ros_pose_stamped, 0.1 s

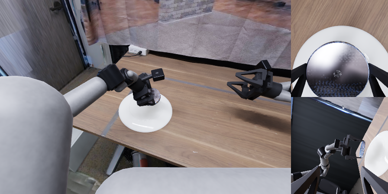R 470 -258 215, 34 94 8, 34 -4 -94, 60. L 503 39 101, 22 -55 -81, -97 -17 -15, 84. Base. Camera 64 60 544, 70 0 -72, 0 -100 0
right_pose: {position: {x: 0.4701, y: -0.2584, z: 0.2147}, orientation: {x: -0.678, y: 0.004, z: -0.249, w: 0.692}}
right_gripper: {position: 0.0595}
left_pose: {position: {x: 0.5032, y: 0.0393, z: 0.1012}, orientation: {x: 0.713, y: -0.628, z: 0.279, w: 0.140}}
left_gripper: {position: 0.0838}
base: {forward: 0.0000, left: 0.0000, turn_left: 0.000}

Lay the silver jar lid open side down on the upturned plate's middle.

right_pose: {position: {x: 0.4699, y: -0.2583, z: 0.2148}, orientation: {x: -0.677, y: 0.005, z: -0.249, w: 0.693}}
right_gripper: {position: 0.0602}
left_pose: {position: {x: 0.5054, y: 0.0476, z: 0.0904}, orientation: {x: 0.732, y: -0.628, z: 0.230, w: 0.131}}
left_gripper: {position: 0.0735}
base: {forward: -0.0002, left: 0.0001, turn_left: 0.000}
